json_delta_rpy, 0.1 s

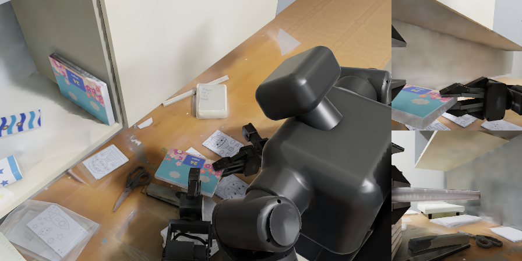R 245 -19 142, 54 84 0, 1 -1 -100, 18. L 242 89 214, 56 -83 -3, -6 0 -100, 43. Camera -114 528 986, 43 -54 -72, -78 -63 0

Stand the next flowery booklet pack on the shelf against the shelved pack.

{"right": {"position": {"x": 4.7, "y": -2.0, "z": 9.9}, "rotation": {"roll": 0.2, "pitch": 0.0, "yaw": -2.5}, "grip": 0.00}, "left": {"position": {"x": -0.2, "y": -0.7, "z": 0.4}, "rotation": {"roll": -0.1, "pitch": -0.8, "yaw": 0.2}, "grip": 0.41}}
